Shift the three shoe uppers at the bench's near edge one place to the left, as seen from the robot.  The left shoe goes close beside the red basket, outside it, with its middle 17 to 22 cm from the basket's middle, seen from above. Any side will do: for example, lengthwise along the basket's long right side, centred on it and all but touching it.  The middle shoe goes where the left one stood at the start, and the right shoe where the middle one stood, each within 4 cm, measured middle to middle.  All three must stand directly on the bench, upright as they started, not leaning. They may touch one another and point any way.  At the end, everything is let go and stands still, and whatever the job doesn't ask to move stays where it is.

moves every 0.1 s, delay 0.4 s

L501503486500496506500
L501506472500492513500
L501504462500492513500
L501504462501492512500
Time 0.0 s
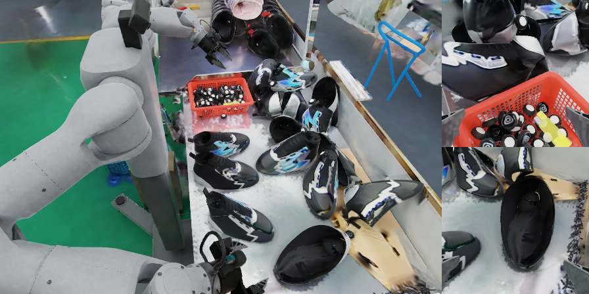C548 R521663305571558540549500413082e405595290 L511665529574560469463497407082e403600506

L500502473500495508500
L499502473500496508500
L497505469500493511500
L499502470499496508500
L497502471500496508500
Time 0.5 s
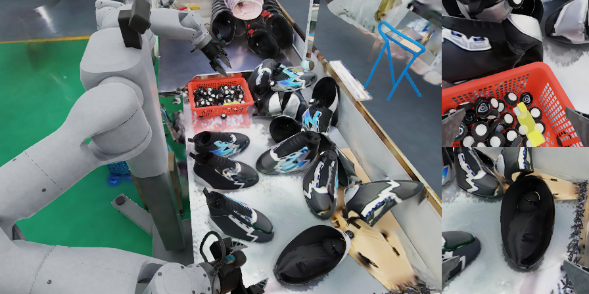C548 R521663305571558540549500413082e405595290 L511668514563575480478492403082e399600504

L495504468501493510500
L497502466500495508500
L495502467499496508500e509494506
L493503466500495509500e512487510
L490505464501496510500
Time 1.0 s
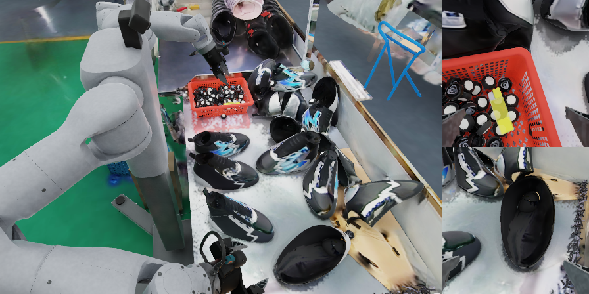C548 R521663305571558540549500413082e405595290 L508670501550586489494490401082e400601504

L488505462500496510500
L489503463500496509500
L489503464501496508500e528478514
L493502479501498505500e519483509
L490503478500499506500
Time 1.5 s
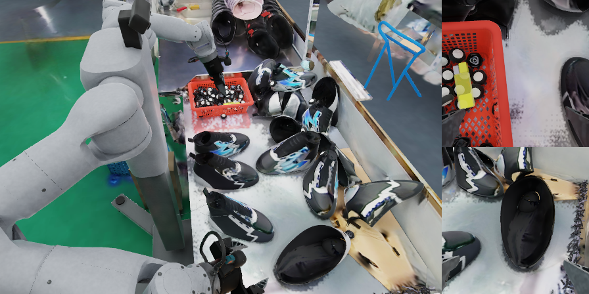C548 R521663305571558540549500413082e405595290 L504672484536593493507490401082e407599507

L488503472500496507500
L486504464501497508500
L491503478501499505500
L490503479500500505500
L487504472500496507500
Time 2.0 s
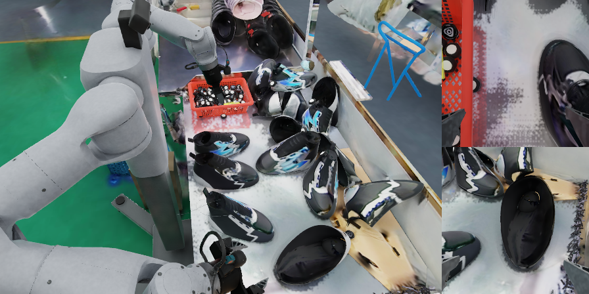C548 R521663305571558540549500413082e405595290 L499673470525597496517491402082e418592512

L484504465501497508500
L490503479501500505500
L490503480500499505500
L487503472500496507500
L486503469501498507500e553480488
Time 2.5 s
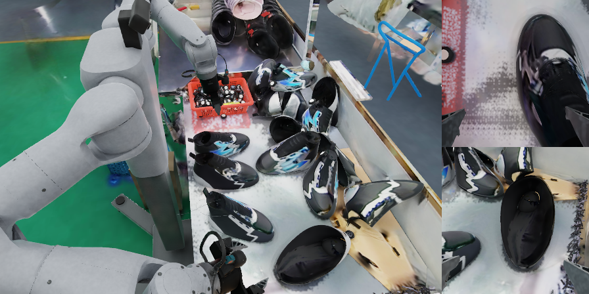C548 R521663305571558540549500413082e405595290 L493675456515599498525494403082e435585514

L491502480501500504500e536485489
L493501485501500503500
L492501484500498504500
L492502484500499504500
L494502487500499503500
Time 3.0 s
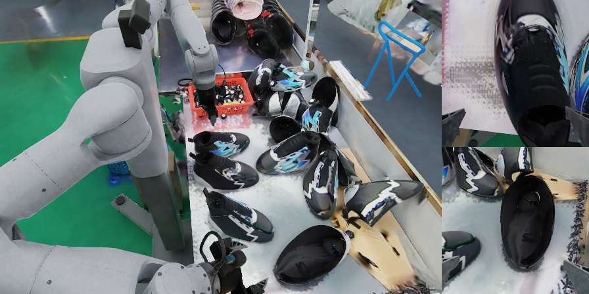C548 R521663305571558540549500413082e405595290 L488676444505600498529497404082e455578510

L496501490
L497501492500499501500e514494492
L497501492e513494492
L498500495501500501500
L497500495500499502500
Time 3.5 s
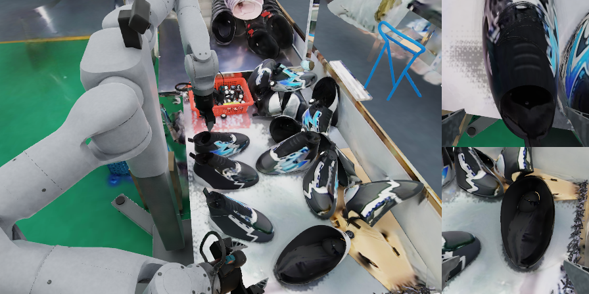C548 R521663305571558540549500413082e405595290 L485677438500600499532499405082e465576506

L498501495
L498501495
L499501496
L499500498
hold
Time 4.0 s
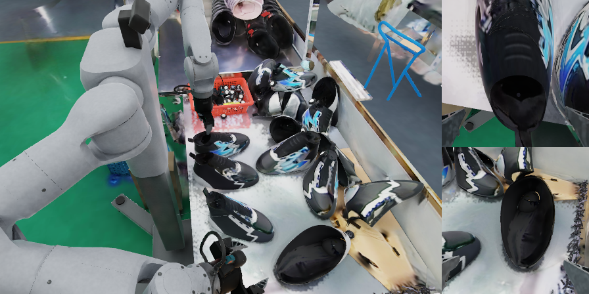C548 R521663305571558540549500413082e405595290 L483677435498600499534500406082e469575503

hold
L499511500
L499520500500501501500
L496523501
L497517500
L497514501e511498492
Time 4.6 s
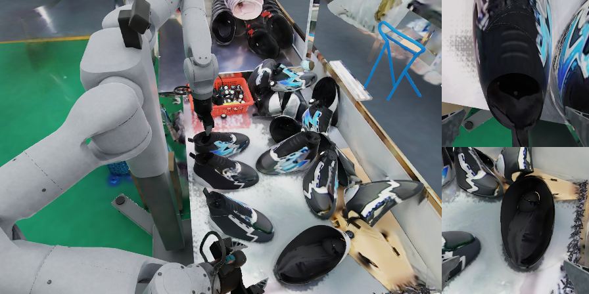C548 R521663305571558540549500413082e405595290 L483678433498600498534499406082e472575502

L499512501e511496491
L500510503
L501508501
L500507500
L500507500
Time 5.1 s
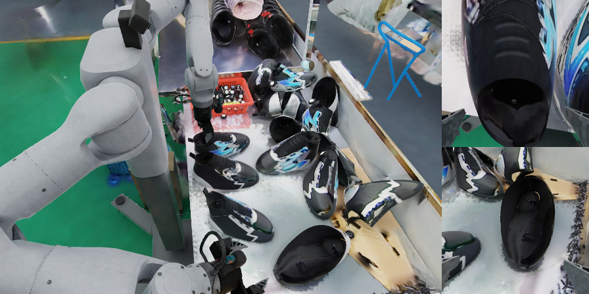C548 R521663305571558540549500413082e405595290 L482687433497600498533500406082e476578500

L499507501e508496493
L499507501e508495492
L501504502
L501502501
hold
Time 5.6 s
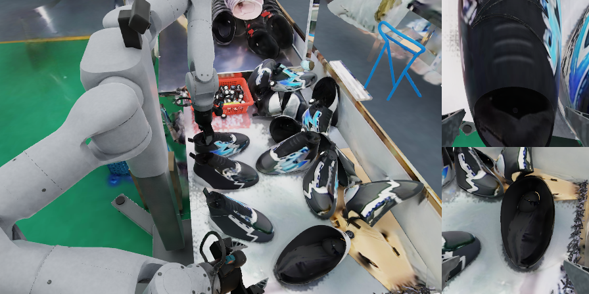C548 R521663305571558540549500413082e405595290 L482690433497600498533499406082e479578498

hold
hold
L500500501500500500460
L500500500500500500460
L500500500500500500460
L500500500500500500460
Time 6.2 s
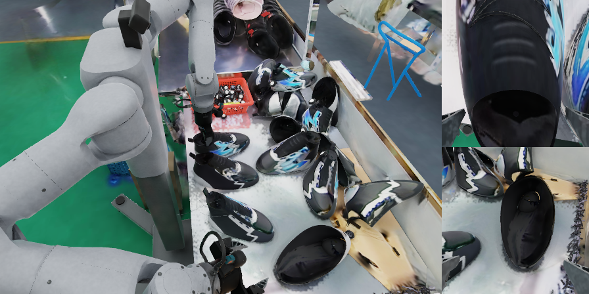C548 R521663305571558540549500413082e405595290 L482691434497600499533500406082e480577496

L500500500500500500460
hold
hold
hold
hold
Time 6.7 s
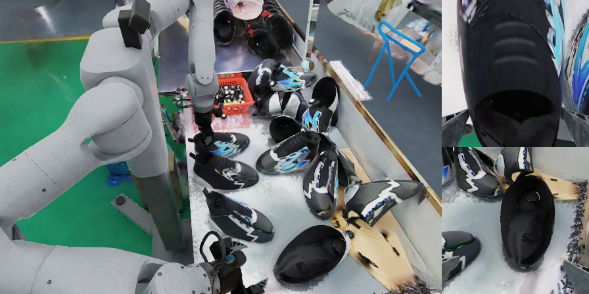C548 R521663305571558540549500413082e405595290 L482691434497600499533500406074e479576497

L500494500
L500488500
L502479504
L504473507
L504482505
L503493501
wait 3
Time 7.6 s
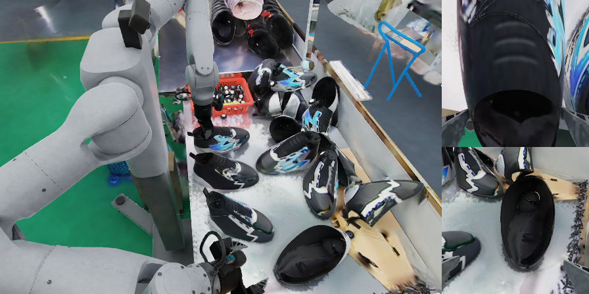C548 R521663305571558540549500413082e405595290 L483683436497600499533500406074e474572500

L504498514500504500490
L509498529500508500490
L512498535500506499490
L512498534500506499490
L512498535500506499490
L512498534500506499490e467506514
L512498534500506500490e469508512
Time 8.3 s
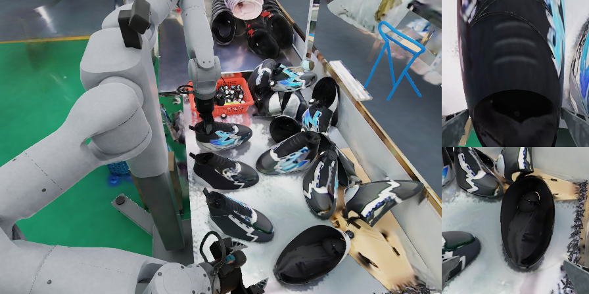C548 R521663305571558540549500413082e405595290 L485682444496600499524500403074e466571504

L512498535500506500490
L512498533500506499490
L507499519500503499490
L504508511
L503514509500502500490
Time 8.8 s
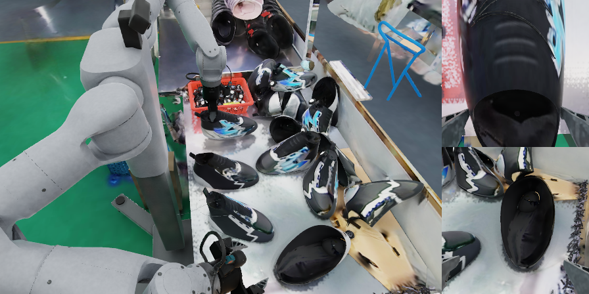C548 R521663305571558540549500413082e405595290 L490681462496600500509500400074e452572510

L501516509
L500513507
L500507504
L501506501
L501507500
